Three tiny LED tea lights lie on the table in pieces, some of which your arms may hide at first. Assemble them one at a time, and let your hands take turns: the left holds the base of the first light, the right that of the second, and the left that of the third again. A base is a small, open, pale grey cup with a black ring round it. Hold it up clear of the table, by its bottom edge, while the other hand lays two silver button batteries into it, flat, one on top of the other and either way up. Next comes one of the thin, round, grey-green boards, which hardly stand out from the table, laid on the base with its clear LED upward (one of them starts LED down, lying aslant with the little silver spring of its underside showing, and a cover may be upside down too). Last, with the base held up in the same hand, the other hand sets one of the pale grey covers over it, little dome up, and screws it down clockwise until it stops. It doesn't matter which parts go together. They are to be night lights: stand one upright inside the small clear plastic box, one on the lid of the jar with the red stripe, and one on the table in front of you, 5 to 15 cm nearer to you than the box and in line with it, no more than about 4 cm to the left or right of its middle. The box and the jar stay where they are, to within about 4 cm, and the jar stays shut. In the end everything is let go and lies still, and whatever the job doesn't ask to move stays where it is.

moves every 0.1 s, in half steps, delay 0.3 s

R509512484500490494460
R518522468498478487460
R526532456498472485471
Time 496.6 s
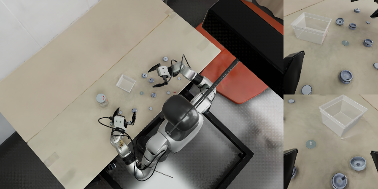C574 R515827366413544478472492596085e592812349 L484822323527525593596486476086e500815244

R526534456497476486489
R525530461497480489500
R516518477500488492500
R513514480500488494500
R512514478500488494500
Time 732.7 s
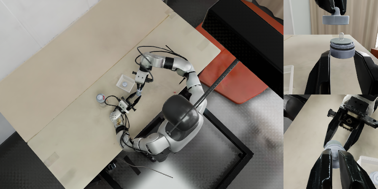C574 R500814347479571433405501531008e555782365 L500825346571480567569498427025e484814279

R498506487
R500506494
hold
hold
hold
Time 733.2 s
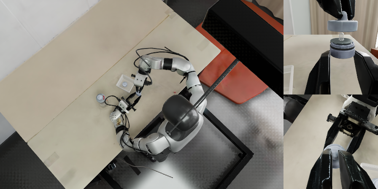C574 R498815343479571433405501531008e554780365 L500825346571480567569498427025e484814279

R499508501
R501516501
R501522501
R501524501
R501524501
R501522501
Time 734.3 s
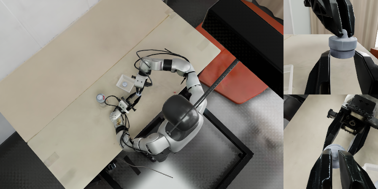C574 R499820343479571432405501531008e554782365 L500826346571480567568498427025e484814279

R501510499499536499494 L503496500503468500490
R506510497498544496494 L507494498503460503490
R506512497498546496494 L507496498501458501490
R503512500498548496494 L507494498503456503490
R503510500498548496494 L507494498504456501490
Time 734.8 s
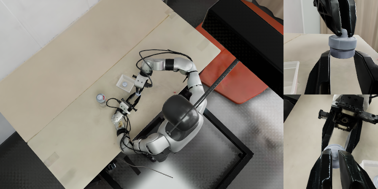C574 R498820344469571436409499542008e558781366 L500826346561480576578497437025e485814274

R501508499498548496494 L507494498504456501490
R503504500498548496494 L507494498504456501490
R503502500500548497494 L507494498503456503490
R504498498500548497494 L507494498503454503490
R503494500500548497494 L507494498501454501490
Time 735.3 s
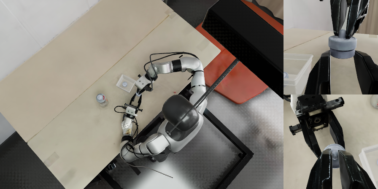C574 R498821344449571451430500572008e566779368 L500827346531481593595498468025e486815265

R504492501500548497494 L507496498500456503490
R503494500499530499494 L507498498500472503490
R503498500499514499493 L506502497499488504490
L506504497
L507506495
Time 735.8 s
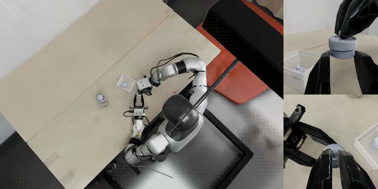C574 R498820344436572472460500591008e569778368 L500825347498480598600499502025e491818261

L506506497
L506506497
L506504497
L504504498
L504504498
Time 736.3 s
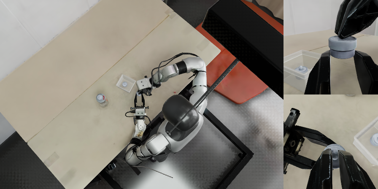C574 R498819344435572474463500593007e569778368 L500825347495480598600500505025e492819261

hold
hold
R499500501501500501534
R500500500501500501534
R500500500500500500524
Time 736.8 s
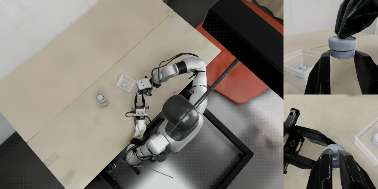C574 R499820344436572474463501593007e569778368 L500825346494480598600501506025e492819261

R500500500500500500506
hold
hold
hold
hold
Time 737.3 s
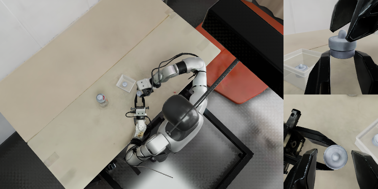C574 R499820344435572473463501593039e569778368 L500826346494480598600501506025e492819260

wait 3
R500506503
R500512503
R502516504
R503516503
R501512501
R501508501500500500461
R500504500500500500461
R501504501500500500472
R501504501501500499472
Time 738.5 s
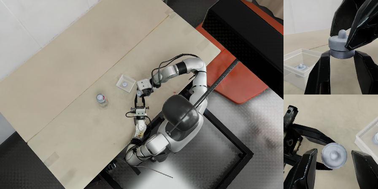C574 R499822344435571473463501593034e570779368 L500826346494480598600500506025e492819261

R500502500501500499472
hold
hold
hold
hold
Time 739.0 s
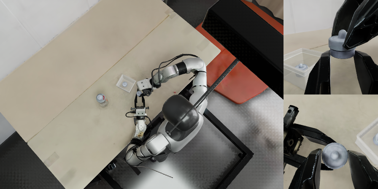C574 R499822344435571473462500593029e570780368 L500826346494481598600501506025e492819261

L500498500500500500515
L500498500500500500515
L500498500500500500512
hold
hold
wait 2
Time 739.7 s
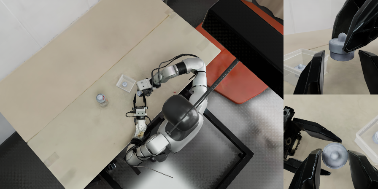C574 R499822344436572474463500593029e569779368 L500825346494480598600500506039e492818260

R500494500 L499504477
R500488500 L502504456
R500494497 L486494441500506500500
R503504497 L468484441499510499500
R503512497 L452480440497512497500
R504510496 L468484460498506496500
R503514497500510500490 L462488465498506496505
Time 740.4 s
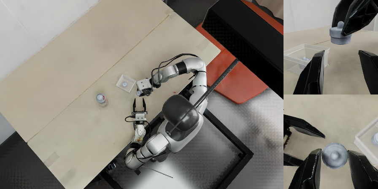C574 R498821344435572474463500593029e569779368 L499826339497483598600502504039e491815255

R503522497500518500490 L450494463496508496505
R504526493497524500490 L427498452493508499500
R502518491497518500490 L446500467497506497500
R504518493497518500490 L443506467496504499500
R503522494497522500490 L436512463494508500500
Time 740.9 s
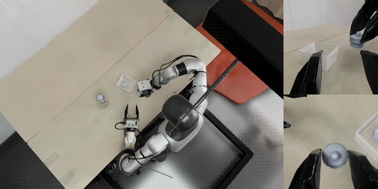C574 R499824344433572479470499595029e570781368 L489823329505486599600501495043e486805250

R505528491497526500490 L419516456490508502500
R504520493499518499490 L439512469493502502500
R504524493499522499490 L464506480e505500494
R504534493499532499490 L485504492e505504494
R507544490497540500490 L487500496
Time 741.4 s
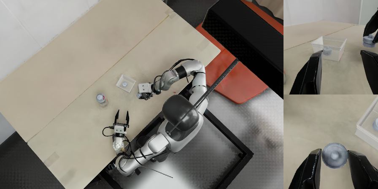C574 R499829343430571490486500599029e569787367 L477825322512489599599499487043e484801249

R507544493497542500490e495568479 L490498499
R506536497500526500490e501552482 L491500498
R503524497501510501490 L493502499
R499520510506504503490 L496502499
R500530500
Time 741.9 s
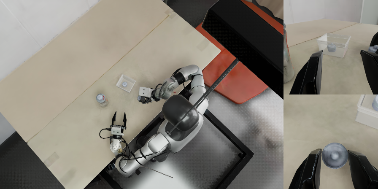C574 R500837341430572506511503599029e568796365 L475825320512490599599498488043e484801249

R501530496
R501526496
R504518496
R505514494
R504510493
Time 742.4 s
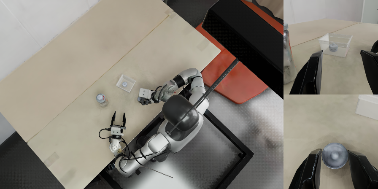C574 R499842342430571510516501599029e568801363 L474825320511490599599499489043e484801249

R503508494
R504506493
R504506493
R505506491499496499514
R507506493499496499514
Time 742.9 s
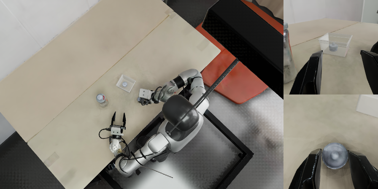C574 R499844342430570510516501599029e569802362 L474825320511491599599499489043e484801249

R505504494499498499511
hold
hold
hold
hold
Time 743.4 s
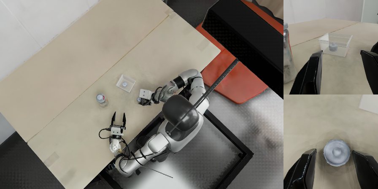C574 R500845342430571509515502599041e569802362 L474825320511491599599499489043e484801249

R501486499500500500515
R501476499500500500515
R499468499500500500508
R497472500
R499476501
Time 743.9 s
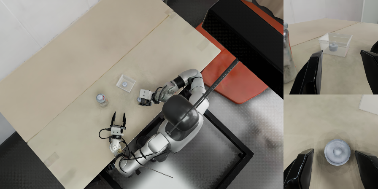C574 R500844341430571509514501599051e569801362 L474825320511491599599499489043e484801249

R499480501
R499480501
R499480501
R499480501
R499486501
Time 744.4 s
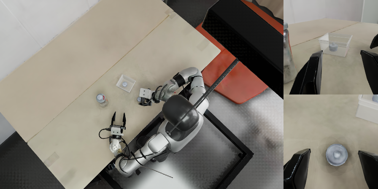C574 R500839341430571509514501599055e568799364 L474825320511491599599499489043e484801249

R499492501
R497496503
R497496503
R497496503
R497496503
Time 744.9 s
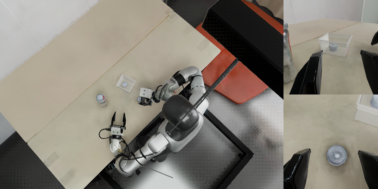C574 R500836341430571509514501599055e568798364 L474825320511491599599499489043e484801249

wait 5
R508480510502494504500
R516458518502488507500
R530450527502484510500
R535458527499482510500
R534466523499484510500
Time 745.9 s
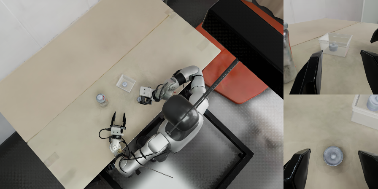C574 R501834343429570509514500599055e570796365 L474825320511491599599499489043e484801249

R516476512500488508500
R512482508500492508500
R513488512500492506500
R518490519502494504500
R512488514500494506500
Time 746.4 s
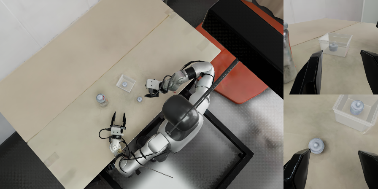C574 R507827350425566503504501600055e582786365 L474825320511491599599499489043e484801249

R510490512
R509492511502498504500
R509494511500496503500
R509494511
R508494512500498503500
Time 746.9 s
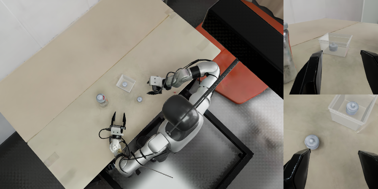C574 R511824353423564500501501600055e588782364 L474825320511491599599499489043e484801249

R505498510
R503500506
R502500504
R502502504
R502502504
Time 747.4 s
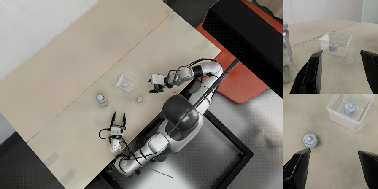C574 R512823354422563498499501600055e591780363 L474825320511491599599499489043e484801249

R502502504
hold
hold
hold
hold
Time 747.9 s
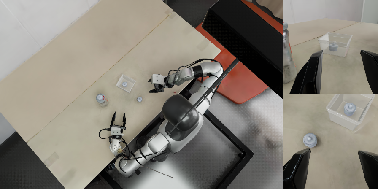C574 R512823355422563499499501600055e591780363 L474825320511491599599499489043e484801249

hold
hold
hold
hold
hold
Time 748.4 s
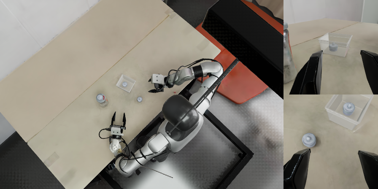C574 R512823355422563499499500600055e591780362 L474825320511491599599499489043e484801249

hold
hold
hold
hold
hold
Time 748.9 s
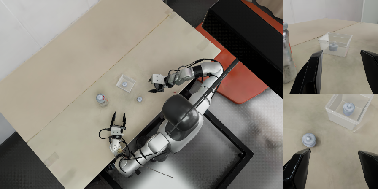C574 R512823355422563499499500600055e591780362 L474825320511491599599499489043e484801249

hold
hold
hold
hold
hold
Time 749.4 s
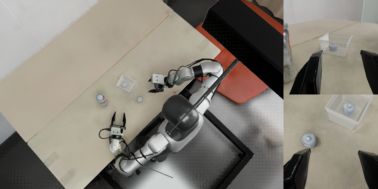C574 R512823355422563499499500600055e591780362 L474825320511491599599499489043e484801249

done
